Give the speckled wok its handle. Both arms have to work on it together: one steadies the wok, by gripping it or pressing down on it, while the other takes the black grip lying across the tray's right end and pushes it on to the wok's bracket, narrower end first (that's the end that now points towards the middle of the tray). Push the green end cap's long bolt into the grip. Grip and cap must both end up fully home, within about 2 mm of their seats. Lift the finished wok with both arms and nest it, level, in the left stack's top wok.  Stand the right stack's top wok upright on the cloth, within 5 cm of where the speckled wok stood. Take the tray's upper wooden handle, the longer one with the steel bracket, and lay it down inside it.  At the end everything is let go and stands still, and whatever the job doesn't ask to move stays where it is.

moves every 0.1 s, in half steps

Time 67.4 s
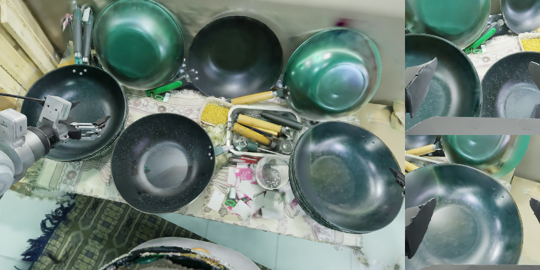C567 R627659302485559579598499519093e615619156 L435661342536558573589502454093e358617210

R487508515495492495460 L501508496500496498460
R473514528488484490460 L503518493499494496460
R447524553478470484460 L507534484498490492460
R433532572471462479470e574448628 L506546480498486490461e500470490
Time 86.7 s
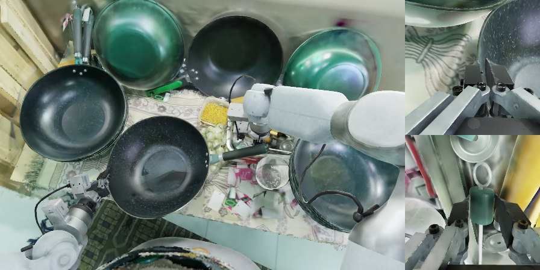C567 R553726339517598500527495596026e576585288 L430716318516554583593465505006e358622214

R499502496498500500485e486492503 L495518487494500501495
R501502494498500498485 L495518487494500501495
R501504496 L495518487494500501495
R499504496 L495518487494500501495
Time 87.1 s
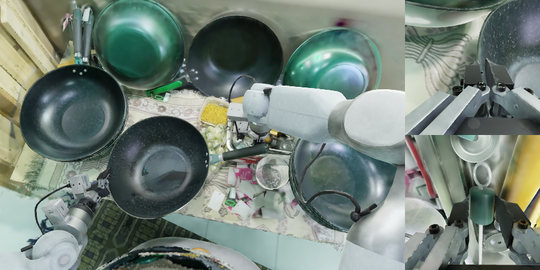C567 R553726339518598500527495596026e574584288 L430716318516554583593465505006e358622214

R499502496 L495518487494500501495
R499502496 L495518487494500501495
R499502496 L495518487494500501495
R488490502 L495518487494500501495
R475478509 L495518487494500501495
R461464520 L495518487494500501495
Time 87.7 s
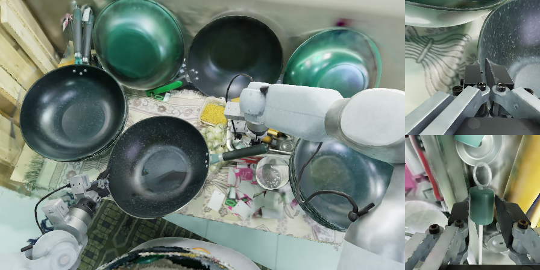C567 R550724339518598499527497596026e572583288 L430716318516554583593465505006e358622214

R457454531 L495518487494500501495
R467440529502490502490 L495518487494500501495
R477430527502480500490e469444488 L495518487494500501495
R496406523504460497490e478422472 L495518487494500501495
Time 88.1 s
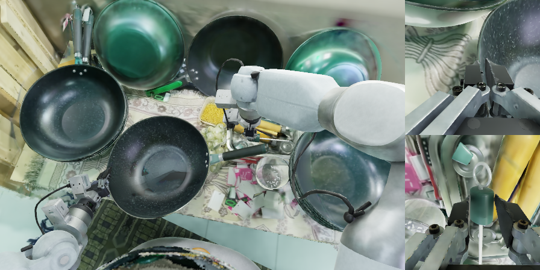C567 R544711344517598501515496599026e568575286 L430716318516554583593465505006e358622214

R510390518505444495490 L495518487494500501495
R529378511504428491490 L495518487494500501495
R538376505506416487490e539414429 L495518487494500501495
R546382493505410483490e560426421 L495518487494500501495
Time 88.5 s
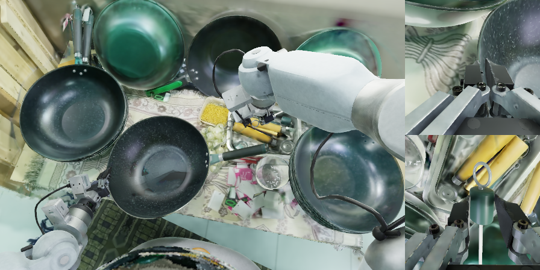C567 R550687347521596517458493591026e571557274 L430716318516554583593465505006e358622214

R541394482503408483490 L495518487494500501495
R544410467502408477490 L495518487494500501495
R553422459502408471490e557448405 L495518487494500501495
R553440447499410465490e563464408 L495518487494500501495
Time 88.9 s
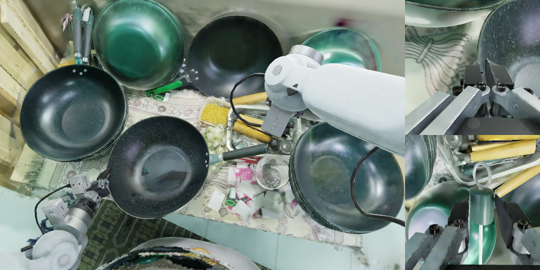C567 R561669341522592534409506541026e581545256 L430716318516554583593465505006e358622214

R544454444499412465490 L495518487494500501495
R542466443497414462490 L495518487494500501495
R546476442496418458490 L495518487494500501495
R538486446497418452490 L495518487494500501495
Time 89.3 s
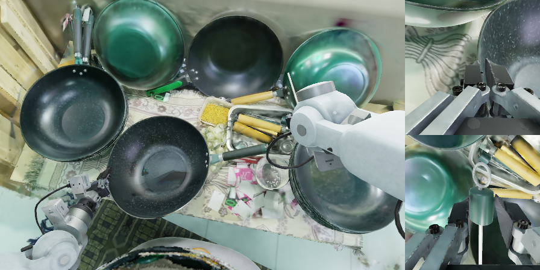C567 R570662332522585548410537478026e591540239 L430716318516554583593465505006e358622214

R534496446496420450490 L495518487494500501495
R527504450493424446490 L495518487494500501495
R523506453495428442490e463466467 L495518487494500501495
R515508460498428437490e419448492 L495518487494500501495
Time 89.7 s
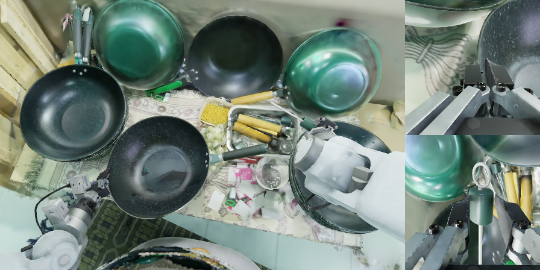C567 R575661325524575562459565436026e590537231 L430716318516554582593465505006e358622214

R513510463497432433490 L495518487494500501495
R509512466497440435490 L495518487494500501495
R505510473500446439490 L495518487494500501495
R506512476499462455490e435490543 L495518487494500501495
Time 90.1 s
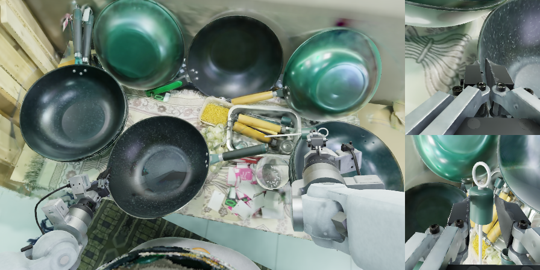C567 R575662321525563573520571432026e575532237 L430716318516554582593465505006e358622214

R506512480498474470490 L495518487494500501495
R511502492499488484490 L495518487494500501495
R511502494 L495518487494500501495
R506496501 L495518487494500501495
